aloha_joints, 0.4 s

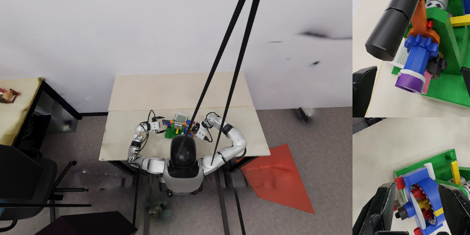R joints -100 -79 83 -12 35 -29 72, 225 -78 193, -14 47 -87, 43 82 37, 41. L joints -26 56 -6 2 -22 -7 -65, 317 126 144, 38 -84 -38, -87 -18 -47, 81. Camera -179 24 1119, 49 2 -87, 1 -100 -1
[-0.447, 0.978, -0.098, 0.038, -0.389, -0.120, -1.129, 0.99, -1.744, -1.384, 1.457, -0.213, 0.612, -0.512, 1.257, 0.51]

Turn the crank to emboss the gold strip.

[-0.450, 0.984, -0.099, 0.044, -0.382, -0.108, -1.125, 1.00, -1.481, -1.508, 1.478, 0.030, 0.699, -0.871, 1.092, 0.51]
